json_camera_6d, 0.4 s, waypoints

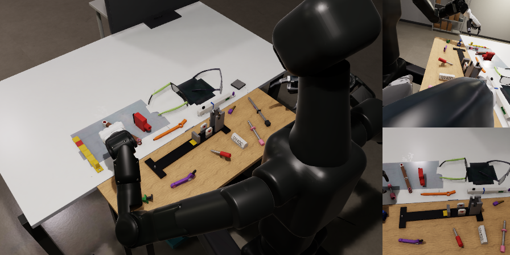R 325 -108 1306, -78 59 -19, -62 -69 37, 98, tips -29 53 169, -31 165 175, -33 99 117, -52 101 114, -69 103 109. L -220 45 1233, 16 40 90, -56 -72 42, 40, tips -7 82 174, -7 140 185, 6 98 122, 25 101 123, 44 103 122. Camera 1054, 0 -68 -74
{"right": {"position": [0.325, -0.108, 1.306], "rotation": [-0.090, -0.404, -0.910, -0.617, -0.695, 0.370], "gripper": 0.098, "thumb": [-0.029, 0.053, 0.169], "index": [-0.031, 0.165, 0.175], "middle": [-0.033, 0.099, 0.117], "ring": [-0.052, 0.101, 0.114], "little": [-0.069, 0.103, 0.109]}, "left": {"position": [-0.220, 0.045, 1.233], "rotation": [-0.816, 0.567, -0.109, -0.556, -0.720, 0.416], "gripper": 0.040, "thumb": [-0.007, 0.082, 0.174], "index": [-0.007, 0.140, 0.185], "middle": [0.006, 0.098, 0.122], "ring": [0.025, 0.101, 0.123], "little": [0.044, 0.103, 0.122]}}

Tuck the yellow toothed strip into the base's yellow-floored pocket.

{"right": {"position": [0.325, -0.108, 1.306], "rotation": [-0.090, -0.404, -0.910, -0.617, -0.695, 0.370], "gripper": 0.098, "thumb": [-0.029, 0.053, 0.169], "index": [-0.031, 0.165, 0.175], "middle": [-0.033, 0.099, 0.117], "ring": [-0.052, 0.101, 0.114], "little": [-0.069, 0.103, 0.109]}, "left": {"position": [-0.312, 0.092, 1.265], "rotation": [-0.781, 0.349, -0.517, -0.609, -0.607, 0.511], "gripper": 0.037, "thumb": [-0.007, 0.082, 0.174], "index": [-0.007, 0.140, 0.185], "middle": [0.006, 0.098, 0.122], "ring": [0.025, 0.101, 0.123], "little": [0.044, 0.103, 0.122]}}
